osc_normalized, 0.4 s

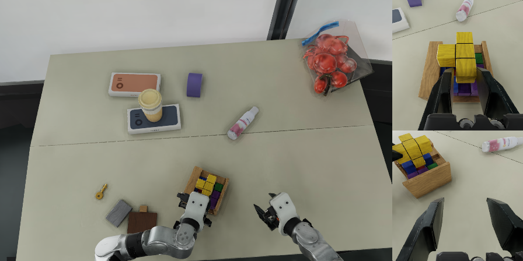R 279 -173 119, 68 52 -51, 60 -80 -1, 49. L 295 -9 108, 81 -31 -49, -36 -93 0, 23. Camera 48 -8 1058, 43 3 -90, 3 -100 -2

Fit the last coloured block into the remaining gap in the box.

[0.000, 0.000, 0.000, 0.000, 0.000, 0.000, -0.22, -0.007, -0.020, -0.042, 0.059, 0.001, 0.006, 0.75]
